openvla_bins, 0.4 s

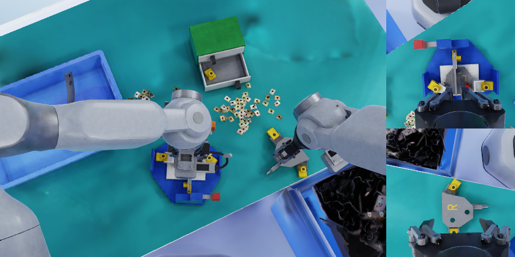R 244 48 1206, -2 20 98, -80 59 -14, 88. L -9 73 1185, 1 28 96, -100 -6 3, 15. Camera 1254, 0 -29 -96

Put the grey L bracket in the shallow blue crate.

127 129 128 127 127 129 254 130 133 150 126 124 127 39
